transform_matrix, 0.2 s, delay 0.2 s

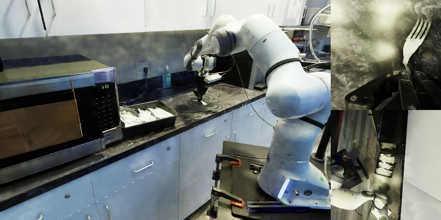R 359 -647 24, 0 -1 -100, 52 85 0, 7. Camera 231 620 502, 26 -88 -40, -96 -28 -1
matrix: -0.855 0.519 0.002 0.359 0.519 0.855 -0.006 -0.647 -0.005 -0.004 -1.000 0.024; gripper: 0.007

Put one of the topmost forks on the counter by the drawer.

matrix: -0.863 0.505 0.033 0.366 0.504 0.863 -0.015 -0.662 -0.036 0.004 -0.999 0.022; gripper: 0.000
